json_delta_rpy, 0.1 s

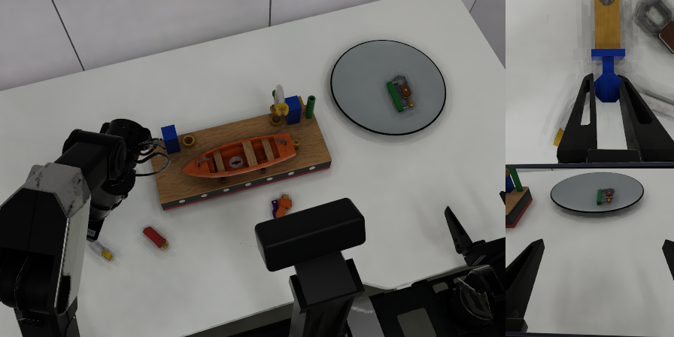R 117 -339 97, 100 1 -7, 0 -100 -5, 96. L 305 284 38, 18 47 -86, 89 -46 -6, 22. Camera -105 101 902, 43 -13 -89, -28 -96 0

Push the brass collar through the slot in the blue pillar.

{"left": {"position": {"x": 2.3, "y": -2.0, "z": 1.1}, "rotation": {"roll": -1.0, "pitch": 0.1, "yaw": -4.1}, "grip": 0.00}}
